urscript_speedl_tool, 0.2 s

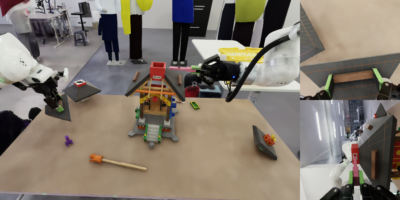R 182 276 611, -99 0 12, 0 100 1, 13. L -410 475 623, 25 95 18, 44 6 -90, 80. Camera 577, 1 57 82, 100 -2 0

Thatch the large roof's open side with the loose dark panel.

speedl(in_tool([0.000, 0.000, 0.000, 0.00, 0.00, 0.00]), a=5) # right
rq_move(255) # right
speedl(in_tool([0.081, 0.025, -0.064, -0.06, -0.08, 0.58]), a=5) # left
rq_move(139) # left
